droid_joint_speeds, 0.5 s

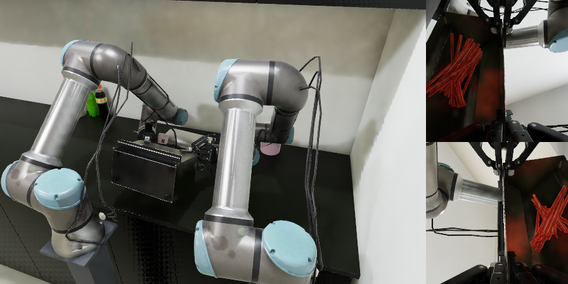R joints 99 -42 92 -17 -42 80, 311 78 176, -66 66 36, -44 5 -89, 6. L joints 82 -42 92 -22 -127 -89, 326 231 176, -79 -49 36, 44 -5 90, 6. Camera -422 -276 744, 79 27 -54, 31 -95 -1

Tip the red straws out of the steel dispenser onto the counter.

[0.01, 0.02, -0.01, 0.07, -0.02, -0.02, 1.00, 0.00, 0.00, 0.01, 0.06, -0.01, 0.00, 1.00]
